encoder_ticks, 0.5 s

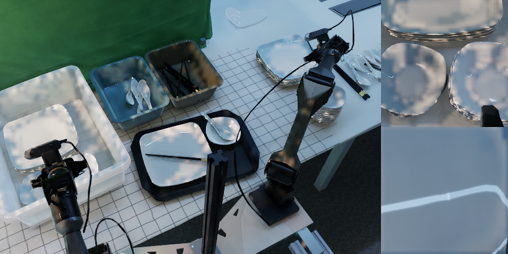R joints -56 136 -119 27 46 -60, 400 -754 104, 55 -29 -79, -20 -96 21, 4. L joints -2 43 -46 1 52 -3, 230 296 255, 71 0 -70, 1 -100 1, 29. Camera -410 213 1142, 55 -27 -79, -44 -90 0
1416,3593,696,2354,2569,1365,4,2022,2533,1524,2065,2635,2012,29

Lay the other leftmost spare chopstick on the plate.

1490,3481,821,2377,2518,1326,0,2022,2533,1524,2065,2635,2012,30
